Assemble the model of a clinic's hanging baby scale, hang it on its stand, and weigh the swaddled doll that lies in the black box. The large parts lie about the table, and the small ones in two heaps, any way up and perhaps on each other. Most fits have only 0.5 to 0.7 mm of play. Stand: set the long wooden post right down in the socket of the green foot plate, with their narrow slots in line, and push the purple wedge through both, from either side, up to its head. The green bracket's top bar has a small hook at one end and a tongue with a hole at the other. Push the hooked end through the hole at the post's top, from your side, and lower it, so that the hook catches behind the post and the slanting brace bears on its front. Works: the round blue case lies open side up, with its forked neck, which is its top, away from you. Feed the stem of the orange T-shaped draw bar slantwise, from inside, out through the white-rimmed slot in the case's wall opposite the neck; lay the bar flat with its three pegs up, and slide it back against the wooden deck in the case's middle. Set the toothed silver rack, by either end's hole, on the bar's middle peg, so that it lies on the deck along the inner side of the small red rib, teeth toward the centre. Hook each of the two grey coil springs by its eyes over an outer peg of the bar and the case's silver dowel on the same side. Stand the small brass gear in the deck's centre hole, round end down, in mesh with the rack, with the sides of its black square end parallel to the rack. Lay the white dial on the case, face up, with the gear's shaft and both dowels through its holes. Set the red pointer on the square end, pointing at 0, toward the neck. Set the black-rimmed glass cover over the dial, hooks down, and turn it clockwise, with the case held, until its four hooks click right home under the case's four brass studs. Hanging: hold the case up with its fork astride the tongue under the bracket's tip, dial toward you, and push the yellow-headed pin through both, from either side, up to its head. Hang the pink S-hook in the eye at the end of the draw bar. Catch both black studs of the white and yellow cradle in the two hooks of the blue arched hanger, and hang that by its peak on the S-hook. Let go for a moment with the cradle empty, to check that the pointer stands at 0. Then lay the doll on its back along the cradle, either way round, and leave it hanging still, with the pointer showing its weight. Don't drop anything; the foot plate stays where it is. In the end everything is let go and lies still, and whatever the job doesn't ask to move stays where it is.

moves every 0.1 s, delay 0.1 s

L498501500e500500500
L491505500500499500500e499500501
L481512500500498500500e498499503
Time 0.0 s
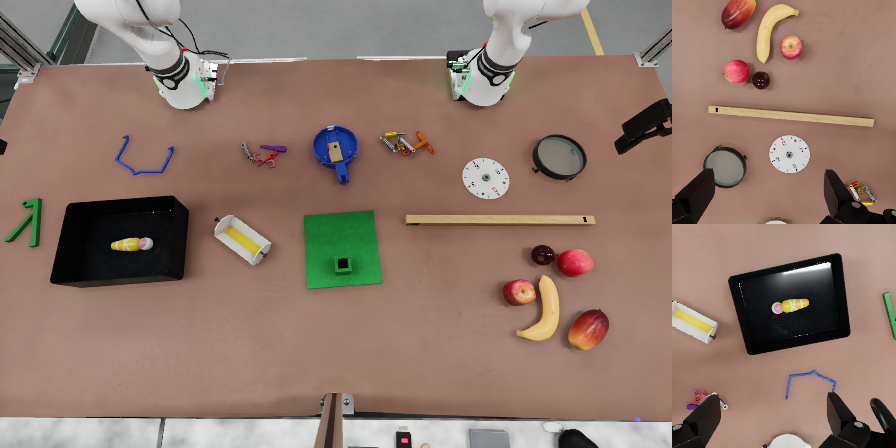C570 R348613325501600510401500510089e359565433 L620612322506600503400506495089e623564437

L467520501499496500500e496499506
L453528502498494500500e495498509
L441535507498492500500e494498512
L433541513498491501500e494497516
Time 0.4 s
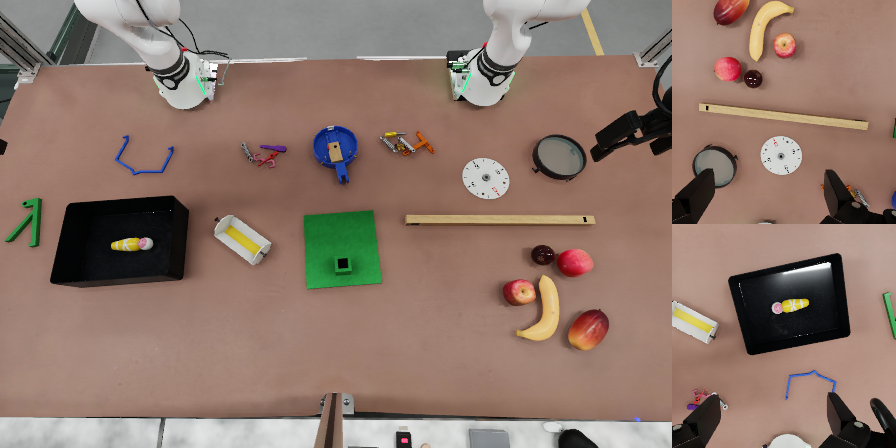C570 R348613325501600510401500510089e359565433 L612618322506600503401506491089e622564437

L427546522497490501500e495496520
L423550531497489502500e497495525
L420553542497488502500e499495529
L420556553497487502500e501495531
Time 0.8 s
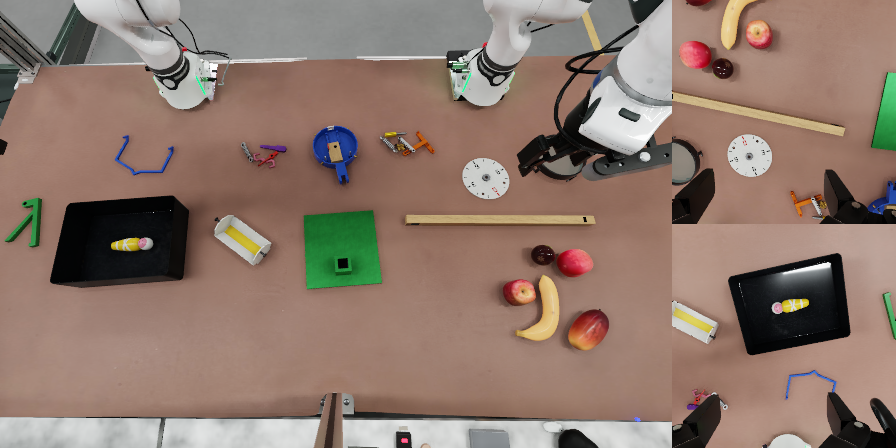C570 R348613325501600510401500510089e359565433 L589633326506600503402507481089e619564439

L423558562497486503500e504495533
L427560571497485503500e507495534
L434561578497484503500e510495534
L442561585498484504500e512496533
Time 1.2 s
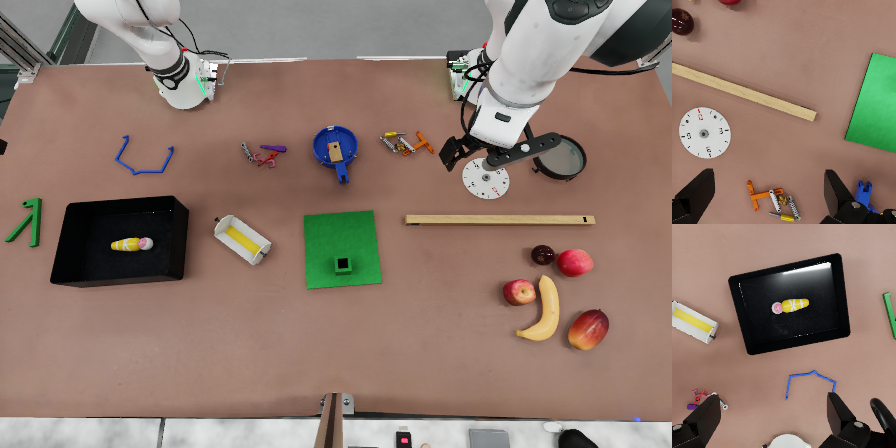C570 R348613325501600510401500510089e359565433 L563653341506600502406506468089e618563444

L450561590498484504500e515496532
L460559594498484504500e518497531
L469556595498484504500e520497529
L478552595498484504500e522498527
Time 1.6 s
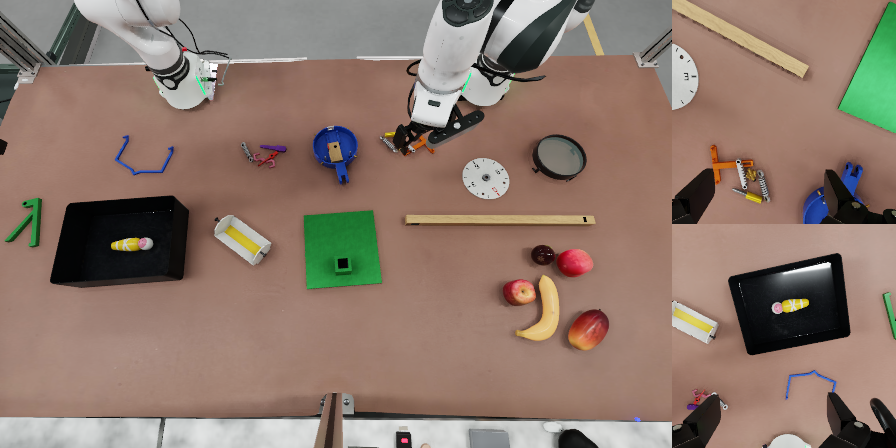C570 R348613325501600510401500510089e359565433 L546673366505600501412505453089e618562449

L488548592498484504500e524498525
L497543587499485504500e525499523
L504539581499486504500e525499520
L509533573499487504500e525500518
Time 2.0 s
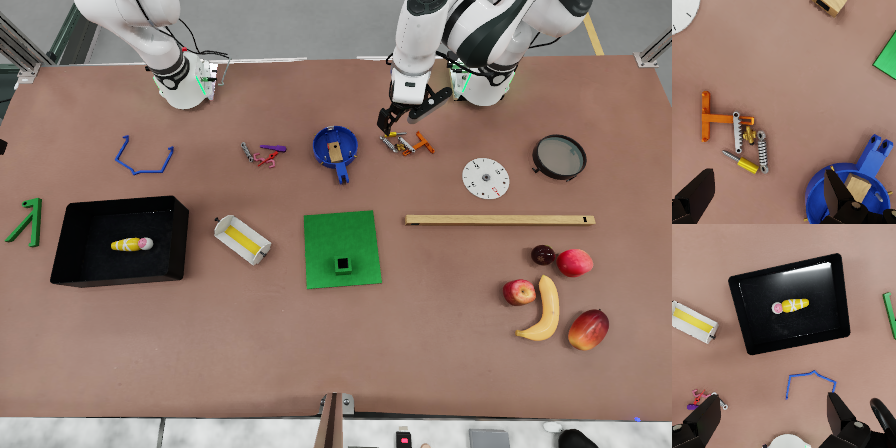C570 R348613325501600510401500510089e359565433 L540690393504600501419504441089e621562454

L512528564499488504500e525500516
L513522555499489504500e524500514
L513516545499491503500e523501512
L511510535500493503500e521501510
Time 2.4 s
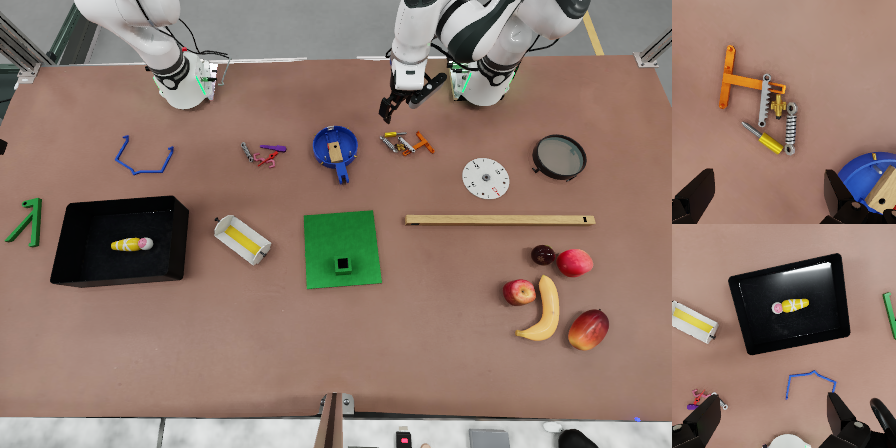C570 R348613325501600510401500510089e359565433 L542701412503600500426503432089e624562456

L508504524500495503500e519501509
L505498514500497504500e517501508
L503495507499498504500
L501493505499498503500
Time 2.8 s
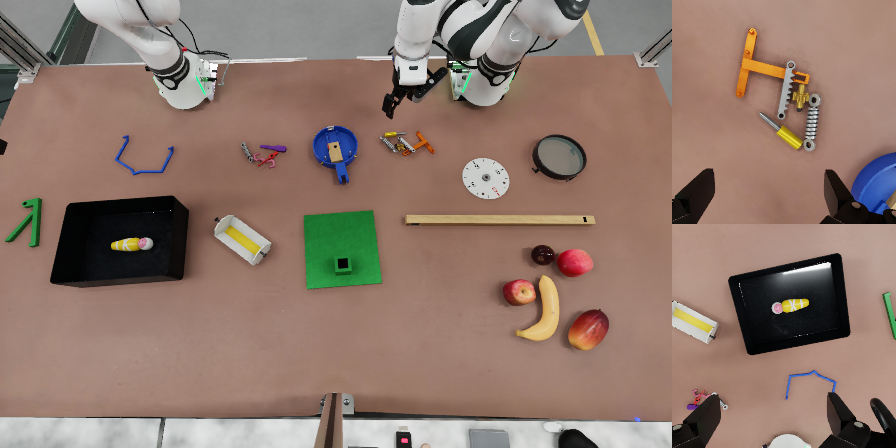C570 R348613325501600510401500510089e359565433 L545705418503600501429503430089e625562457

L501493505500498503500
L501493504500498503500
L501493505500499503500
L501494504
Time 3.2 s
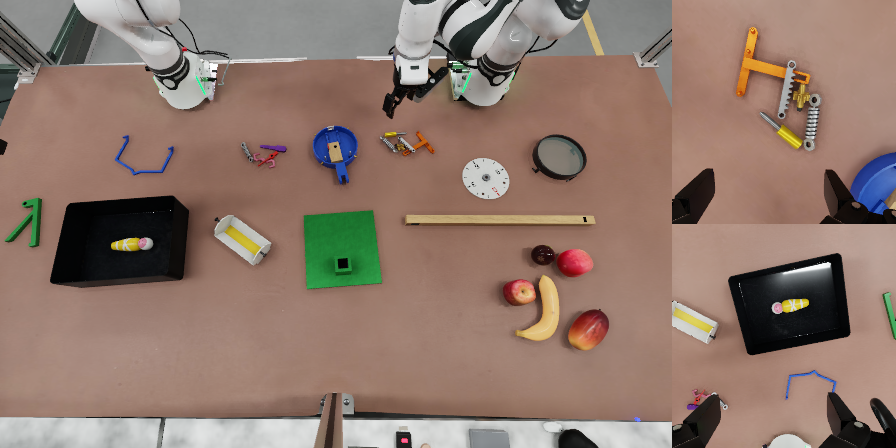C570 R348613325501600510401500510089e359565433 L545705418502600501430502429089e626562457

L501495504
L501497502
hold
hold
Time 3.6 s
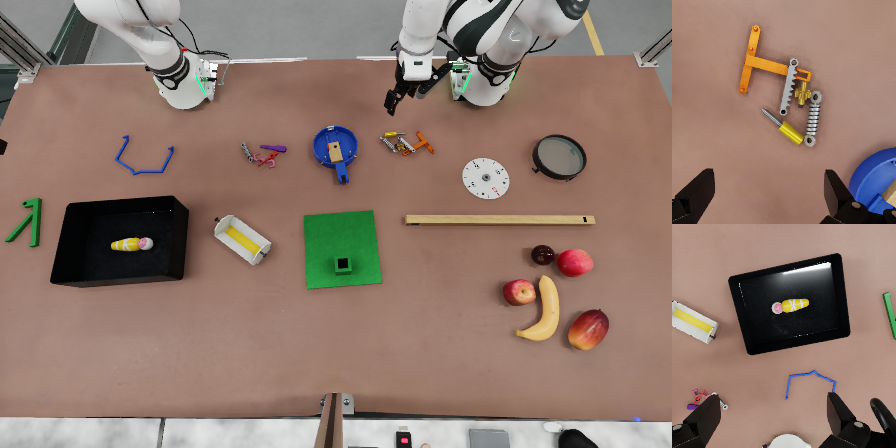C570 R348613325501600510401500510089e359565433 L545703419500600500430500429089e630562459

L499502499
L498502499
L498502500
L498502500
L498502500
L498502499
L498502499
L498502499
L498502499
L498502499
L498502499
L498501499
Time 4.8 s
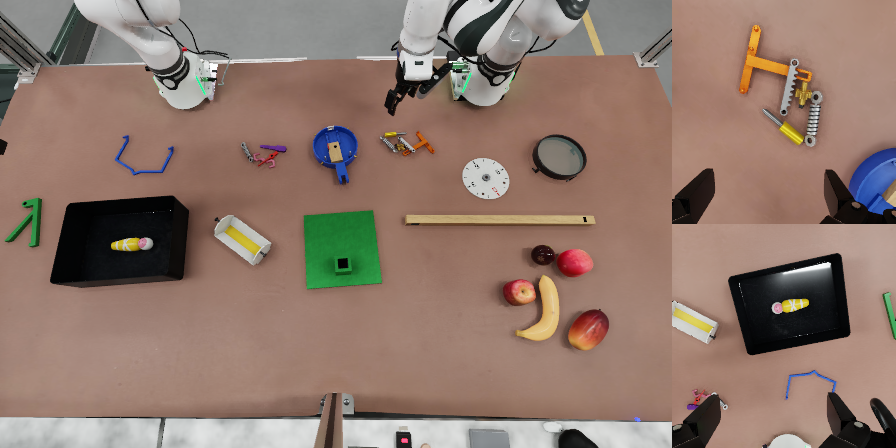C570 R348613325501600510401500510089e359565433 L545703419500600500430500429089e630562459

hold
hold
hold
hold
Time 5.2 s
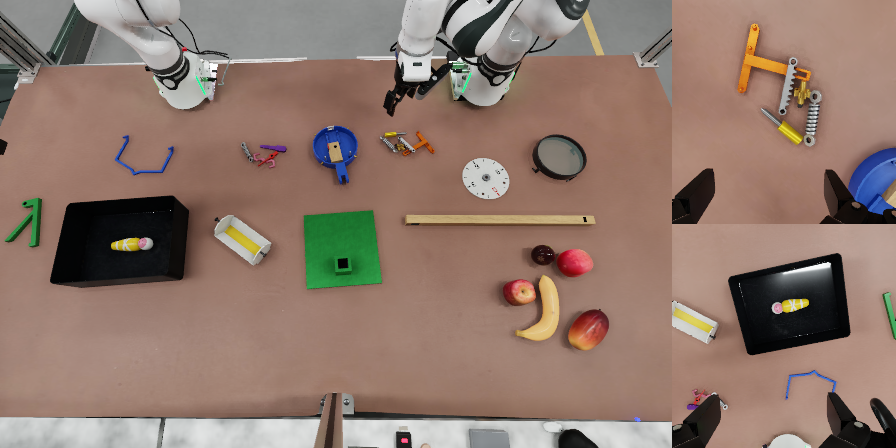C570 R348613325501600510401500510089e359565433 L545703419500600500430500429089e629562458

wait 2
R504503499e501500500
R515511496e503500501
R533523493499501501500e505499503
R556539491e509498506
R579554494499503502500e512497509
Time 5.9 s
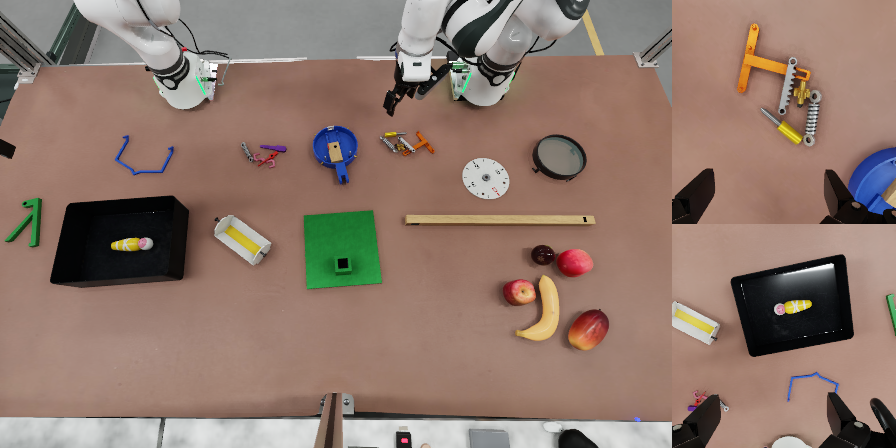C570 R352616324501600510400500510089e360565433 L545703419500600500430500429089e629562458

R597567503499504502500e514497513
R610577515498504502500e514496518
R617585532497504502500e513495523
R581560532498504501500e507495523
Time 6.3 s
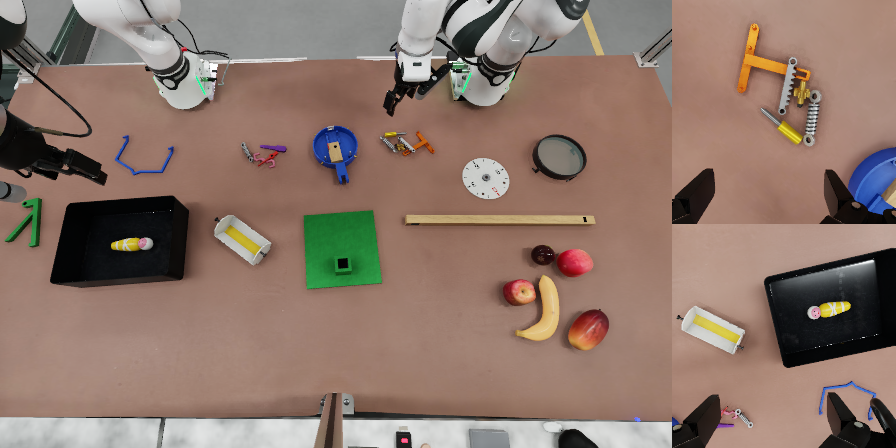C570 R381637322499600509401498512089e364565434 L545703419500600500430500429089e629562458

R581562548497504501500e505494527
R581565562496505500500e502493530
R590578582495506500500e501493533
R566560570497504500500e498494528
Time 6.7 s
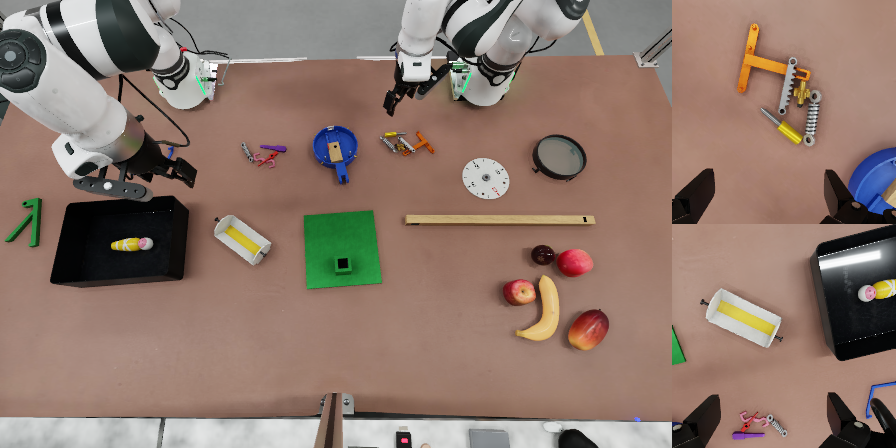C570 R410659333498600507401497515089e368565437 L545703419500600500430500429089e629562458

R561562583497504500500e496495528
R551562591496505499500e493495528
R547568607495506499500e491495530
R530549585497504499500e490495525
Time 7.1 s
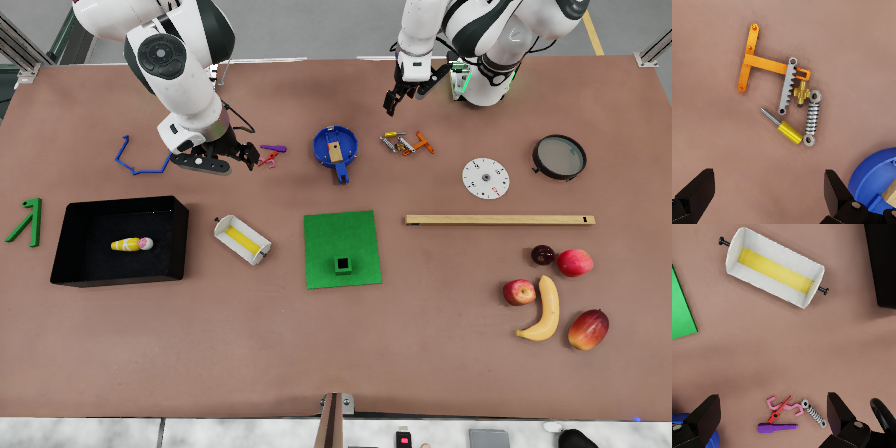C570 R433681357497600505402496518089e370564442 L545703419500600500430500429089e629562458

R520547590497504499500e488496525
R510542588496504498500e486496524
R505543593496504497500e484496524
R498541595497504497500e483496523
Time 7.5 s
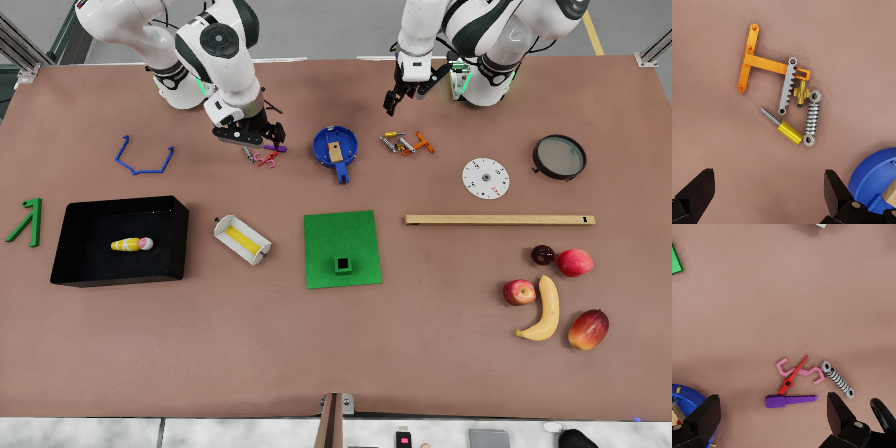C570 R442698384497600503402497521089e370563446 L545703419500600500430500429089e629562458

R491533584497503498500e482497521
R487522564498503498500e482497518
R488510541498503498500e483498515
R492501521498502497500e484498512
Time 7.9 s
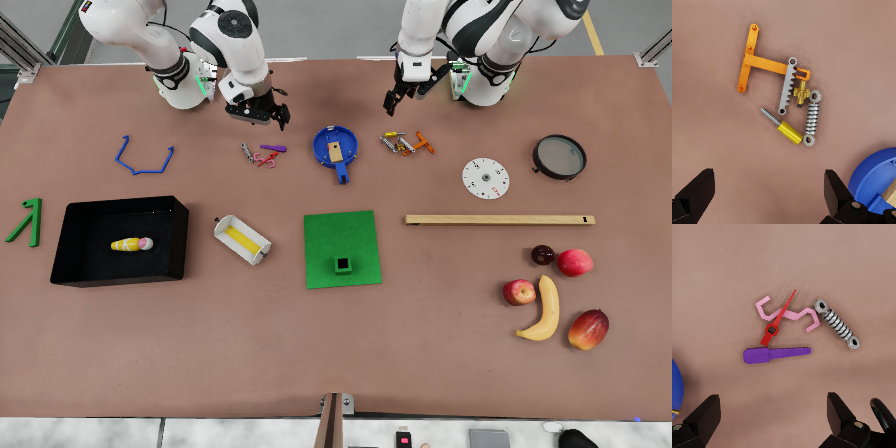C570 R442711408498600502403497523089e370563450 L545703419500600500430500429089e629562458

R495495509498502497500
R498493504498502498500
R499493504
R499493504
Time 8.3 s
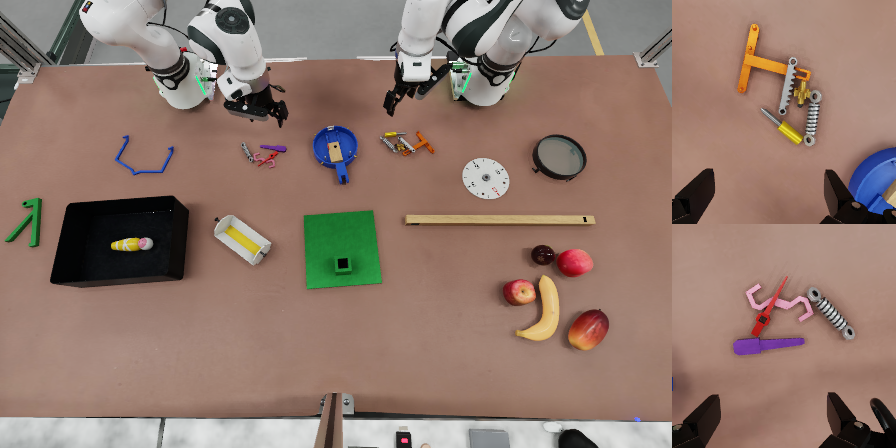C570 R440712411499600501403498523089e368563451 L545703419500600501430500429089e629562458

R499493504
R498494504
R498495503
R498497502
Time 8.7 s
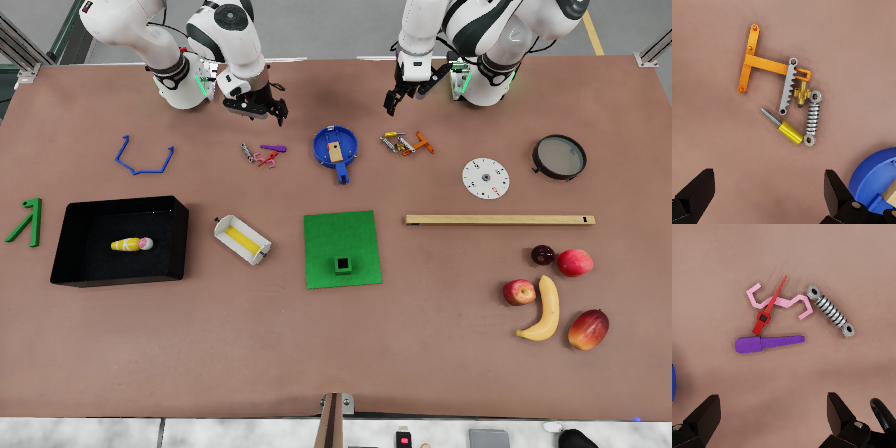C570 R440711412500600500403499525089e367563452 L545703419500600500430500429089e629562459

hold
hold
hold
R501502499
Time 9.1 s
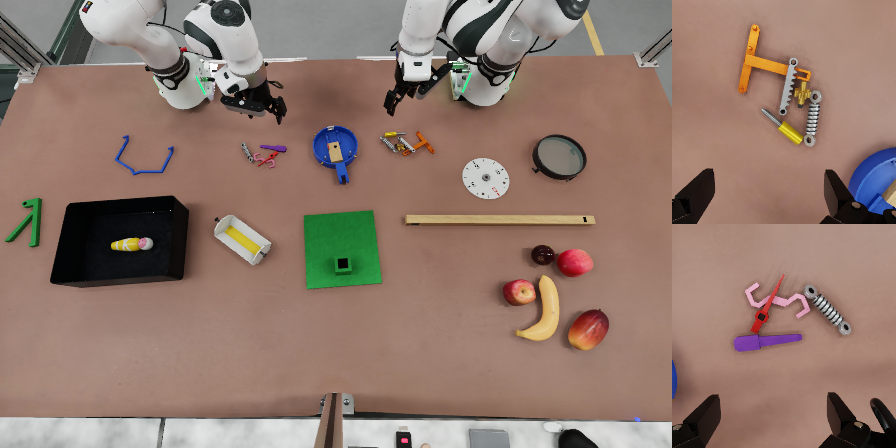C570 R440710412500600500403500525089e365562453 L545703419500600500430500429089e629562459

R501502499
R501502499
R501502499
R501502499
R501502499
R501502499
R501502499
R501502499
R501501499
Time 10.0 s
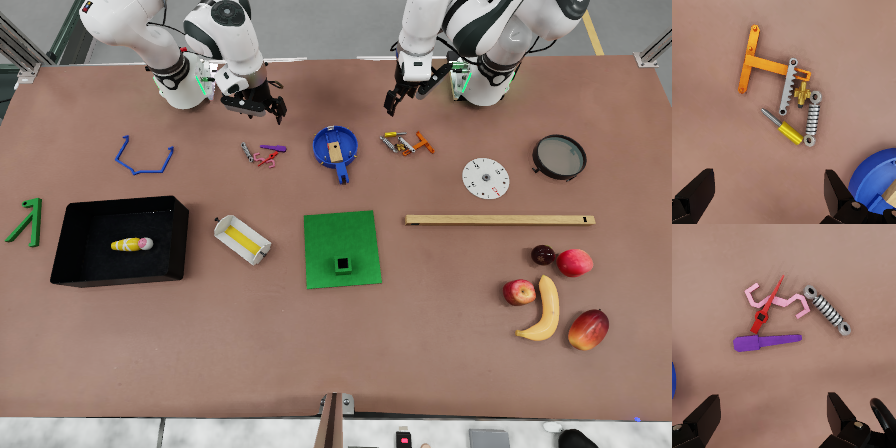C570 R440710412500600500403500525089e365562453 L545703419500600500430500429089e629562459

R502501499
R502500499
R502499498
R502499499
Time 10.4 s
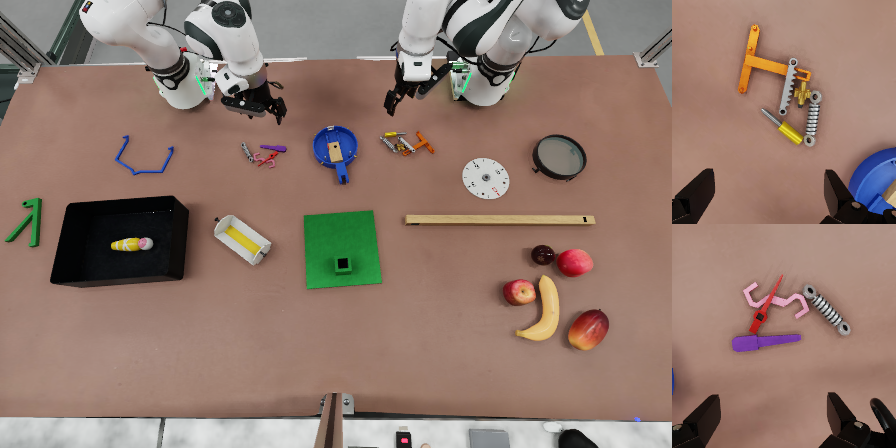C570 R440710412500600500403500525089e366562453 L545703419500600500430500429089e629562459

hold
hold
hold
hold
R500499500 L500500500500500500460
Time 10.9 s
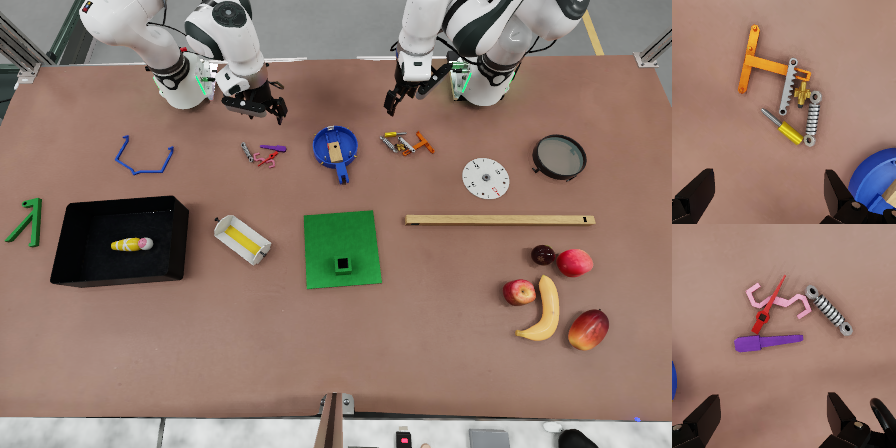C570 R440710412500600500403500525089e366562453 L545703419500600500430500429089e629562459

R500498500 L500500500500500500460
R500498500 L501497493499501499460
R500498500501500499500 L502494486497503498460
R500499500 L510495471495507496472
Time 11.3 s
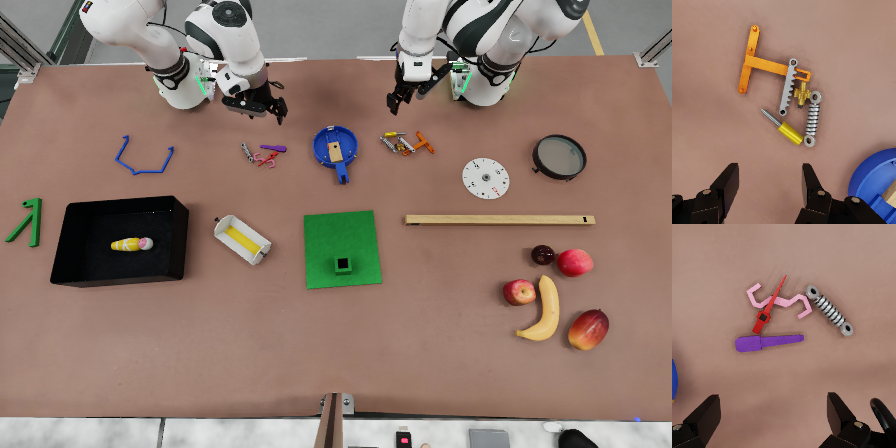C570 R440710412500600500403500525089e366562453 L545703419500600500430500429051e629562459

R500500500 L517496458492511494481
L525511450490513493500
L530525448490514492500
L527540460492512493500
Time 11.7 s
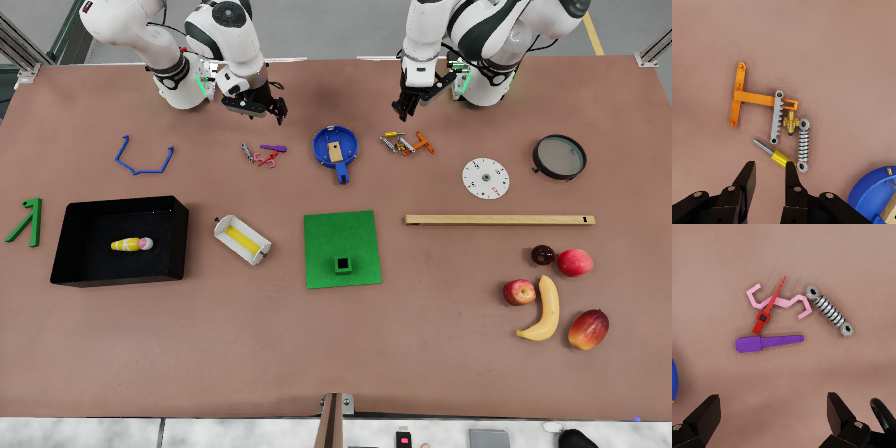C570 R440710412500600500403500525089e366562453 L551703408505600493423499436028e628562459

L521553472495510495500
L511551486498507496500
L504543494500504498500
L497529498
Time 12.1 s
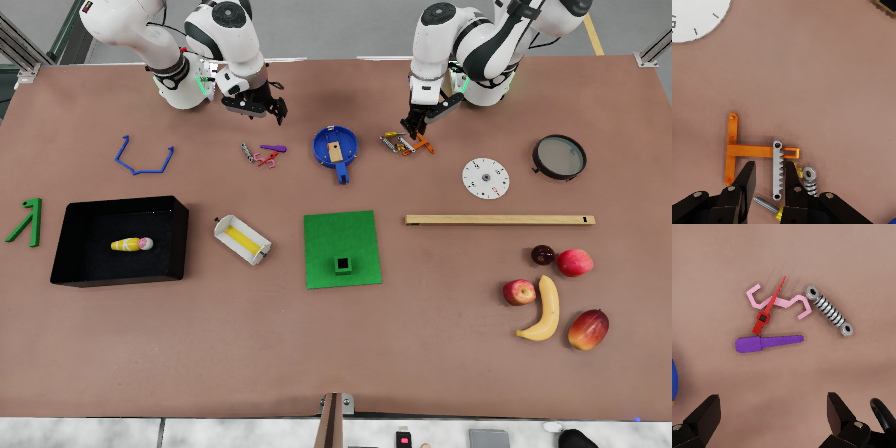C570 R440710412500600500403500525089e366562453 L559713400509599487417500444028e621562454

L494517498
L492509496
L492505495
L493504495
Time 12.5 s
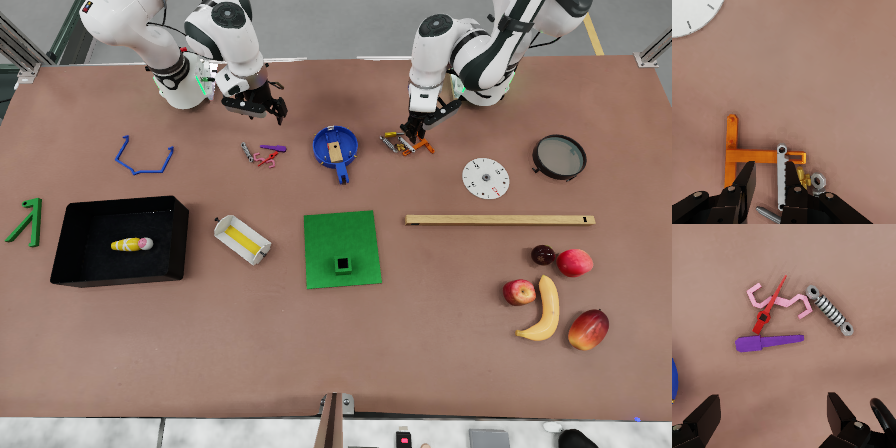C570 R440710412500600500403500525089e366562453 L559718400510599488417501445028e616562449

L494505497
L496506499
L498505499
L499503500
